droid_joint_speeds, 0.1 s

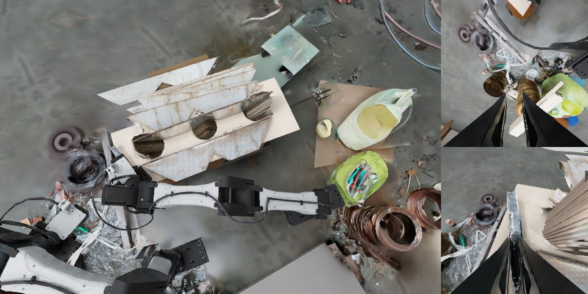R joints 67 156 134 -31 36 38, 338 301 29, 73 23 -65, 29 -96 0, 16. L joints 52 83 79 -77 2 103, 175 461 185, 12 10 -99, -77 -62 -16, 27. Camera 81 58 892, 25 -9 -96, -36 -93 0

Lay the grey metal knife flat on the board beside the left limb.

[0.00, -0.01, -0.04, 0.04, 0.02, -0.02, 1.00, 0.00, 0.00, 0.00, 0.00, 0.00, 0.00, 0.72]
